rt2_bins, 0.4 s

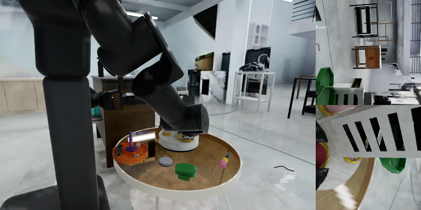R 458 -101 84, 48 72 -50, 83 -56 0, 39. L 367 100 231, 98 -20 2, -20 -98 -6, 94. Camera -2 -698 377, 44 87 -21, 89 -45 1

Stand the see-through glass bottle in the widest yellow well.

0 128 128 128 128 128 128 188 133 168 139 137 130 164 0
